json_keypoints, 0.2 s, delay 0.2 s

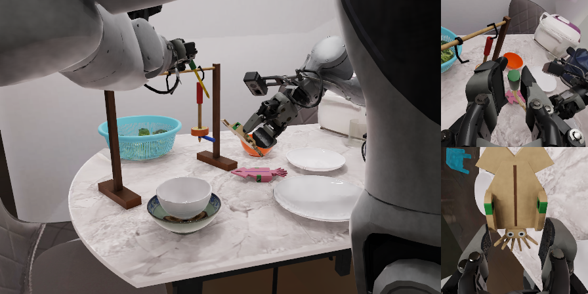R 354 -17 164, 38 66 -65, 14 -74 -66, 60. L 453 89 344, 52 -85 -8, -78 -51 35, 13. Camera -193 560 407, 71 -63 -32, -66 -75 0
{"right": {"points": [308.4, -96.0, 242.4, 348.0, 12.4, 190.6, 359.3, -46.3, 137.8]}, "left": {"points": [390.6, 191.1, 354.0, 440.1, 80.5, 350.3, 466.3, 97.7, 338.5]}}

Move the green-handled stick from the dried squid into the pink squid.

{"right": {"points": [291.4, -119.5, 236.9, 310.8, -23.0, 160.9, 333.4, -75.1, 128.5]}, "left": {"points": [390.8, 191.0, 354.4, 445.4, 83.9, 348.3, 461.1, 94.2, 341.2]}}
